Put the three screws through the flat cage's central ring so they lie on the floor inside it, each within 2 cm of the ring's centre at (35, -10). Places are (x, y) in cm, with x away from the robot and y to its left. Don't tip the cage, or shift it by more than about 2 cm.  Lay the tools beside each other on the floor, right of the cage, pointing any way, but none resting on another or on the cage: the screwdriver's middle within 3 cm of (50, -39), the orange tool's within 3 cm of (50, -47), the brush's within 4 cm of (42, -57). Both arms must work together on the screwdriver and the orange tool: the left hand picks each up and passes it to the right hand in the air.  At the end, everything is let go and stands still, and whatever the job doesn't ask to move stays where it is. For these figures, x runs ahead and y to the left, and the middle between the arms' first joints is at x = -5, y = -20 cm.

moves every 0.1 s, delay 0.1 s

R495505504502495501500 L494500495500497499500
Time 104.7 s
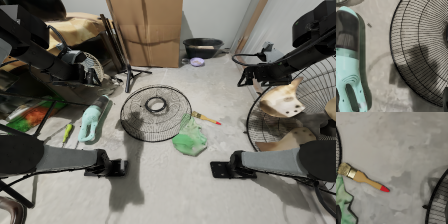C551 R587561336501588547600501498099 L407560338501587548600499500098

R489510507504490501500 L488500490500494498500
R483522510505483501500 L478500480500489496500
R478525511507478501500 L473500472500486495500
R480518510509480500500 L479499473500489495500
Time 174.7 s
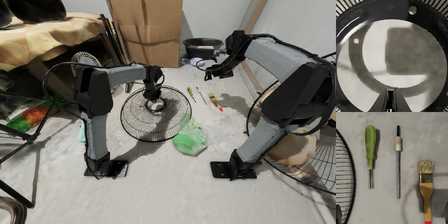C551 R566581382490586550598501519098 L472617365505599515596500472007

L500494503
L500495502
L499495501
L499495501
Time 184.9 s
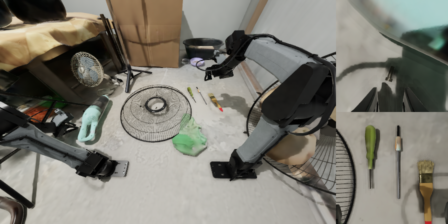C551 R566581382490586550598501519098 L348628325526581553578515439026

L502498501
L501498500
hold
hold
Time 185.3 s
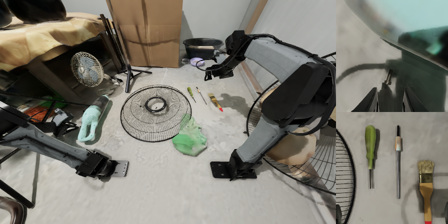C551 R566581382490586550598501519098 L349628325527581553578514439026

hold
L498504504
L498508508500500501500
L497509508
L498512507
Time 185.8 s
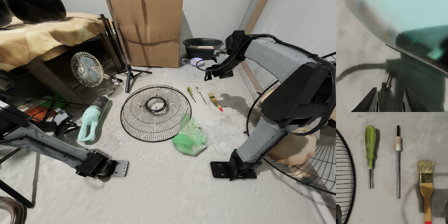C551 R566581382490586550598501519098 L349628327527581553578514439026

L498514505
L500515504
L502515503
L504516501
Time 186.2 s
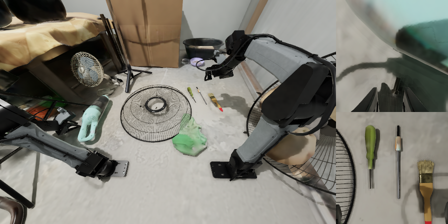C551 R566581382490586550598501519098 L348629329526581553578516439026

L504516501
L505516500
L506517500
L506515499
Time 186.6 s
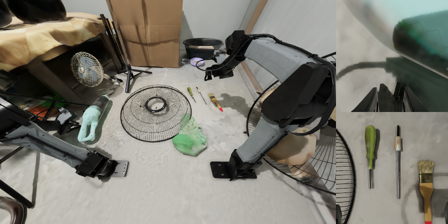C551 R566581382490586550598501519098 L349631330525581553578516439026

L504513499
L503511498499499499495
L503511498499499499495
L503511498499500498492
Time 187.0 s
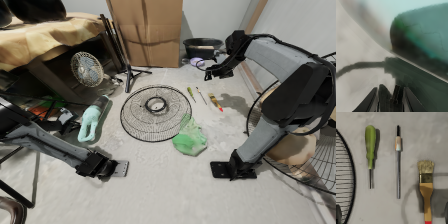C551 R566581382490586550598501519098 L349631330525581554578516439022

L503510498499500498494
L503509498
L502505499
L501504498
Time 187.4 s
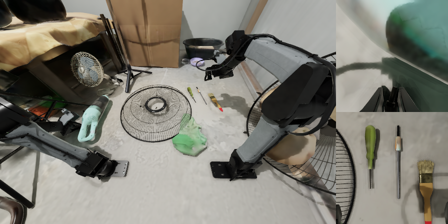C551 R566581382490586550598501519098 L350633330526580554578515439016

L501504498
L501504498499500500495
L501504497499500500495
L500504497
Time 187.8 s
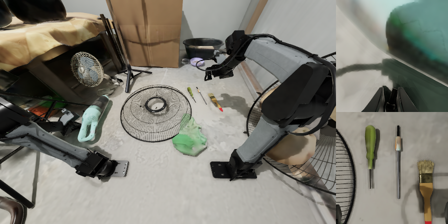C551 R566581382490586550598501519098 L350633330527580554578515440011

L500503497
L500503497
L500503497
L500503497498500501495
L500503497498500501495
L499503497498500501495
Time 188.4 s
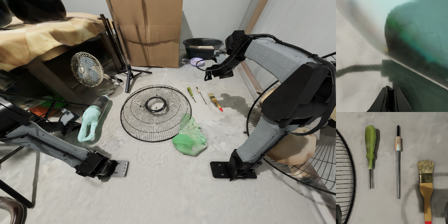C551 R566581382490586550598501519098 L351633330527579555578514440007

L498503497498500501495
L498503497498500501495
L498503497498500501495
L498503497498500501506
L498503497
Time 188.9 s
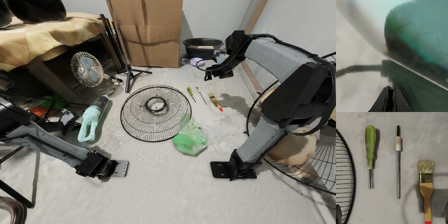C551 R566581382490586550598501519098 L351633330527579555578514440006

L498503497
L498503498
L498503498
L498503497
L498503497
L498503497
L499503498
L498503498
L498495495
L498488493497500500500
L495476490495499500500
L492463489494498501500
L500445493494495503500
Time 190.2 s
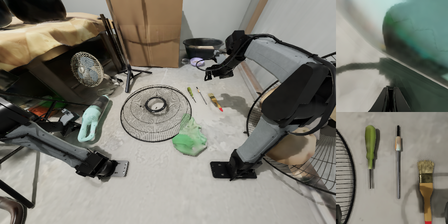C551 R566581382490586550598501519098 L350632328528582550579510439006

L509431497496493505500
L530425503496492505500
L546428508496492505500
L555447511496493501500
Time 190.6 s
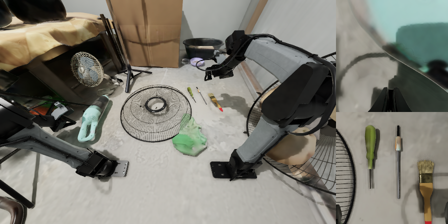C551 R566581382490586550598501519098 L355614329518586547580515442006

L553464508495492499500
L546474507495491499500
L531480504497492499500
L531480507499492500500
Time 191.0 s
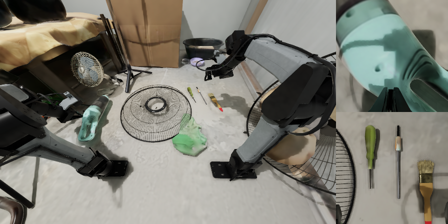C551 R566581382490586550598501519098 L371607332517589542582511444006

L533481510499493501500
L540482512499493502500
L531481512501494502500
L528483512502493502500
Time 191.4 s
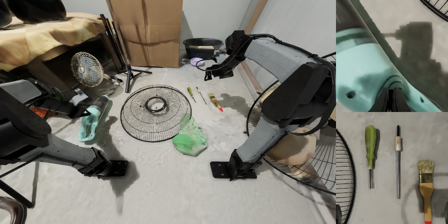C551 R566581382490586550598501519098 L383606335516592537583508445006

L529485514502492502500
L537487517501493502500
L529485516503494502500
L526485516504492502500
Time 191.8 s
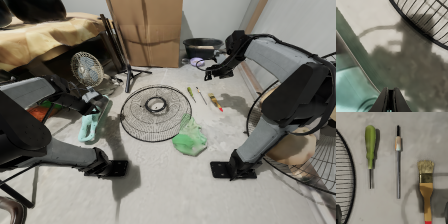C551 R566581382490586550598501519098 L395606338514593533584507446006

L527487517504492502500
L535488520503493502500
L529487518504494501500
L527487518504493501500
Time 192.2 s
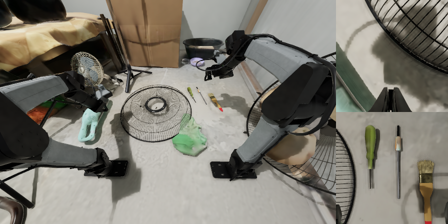C551 R566581382490586550598501519098 L406606342511594531585507447006

L528488520504492500500
L535490524504493500500
L528489523504494499500
L526487525505493499500
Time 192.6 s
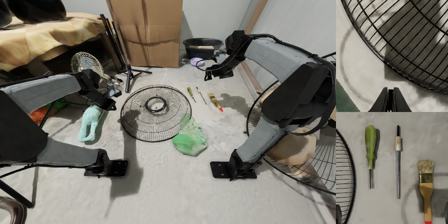C551 R566581382490586550598501519098 L416609344510596527586505449006

L529484528506493499500
L536485530505494499500
L531485526505495499500
L529486525505494499500
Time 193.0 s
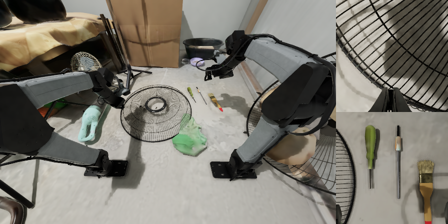C551 R566581382490586550598501519098 L427609349508597525587505451006

L532485525505493498500
L538486527504494498500
L532486523504495498500
L531487521503494498500
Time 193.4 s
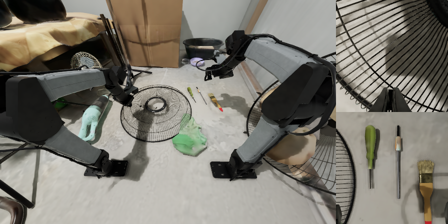C551 R566581382490586550598501519098 L437610354507597524588505453006

L533487520502494498500
L539487523501494498500
L533487517502496497500
L532489515501495497500
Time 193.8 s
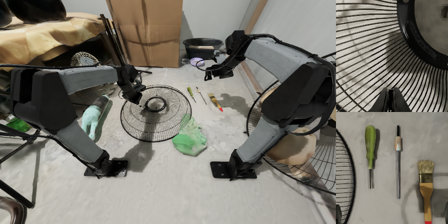C551 R566581382490586550598501519098 L448611359507597522589504455006

L533489514500494498500
L541490519499494498500
L534490515500495498500
L530492511500495497500
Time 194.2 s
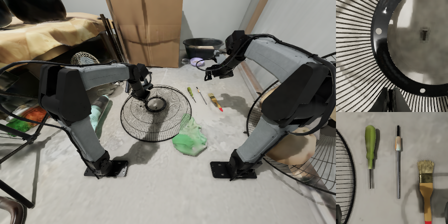C551 R566581382490586550598501519098 L460613363506598520590503457006

L524492510500495497500
L524492512500495498500
L524492512501496498500
L522491509501497498500
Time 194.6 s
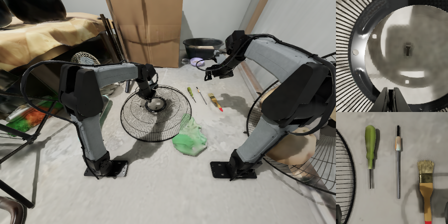C551 R566581382490586550598501519098 L466614366506598517592501460006

L515490507501497498500
L511490507501497498500
L509492507501497498500
L510493507501498498500
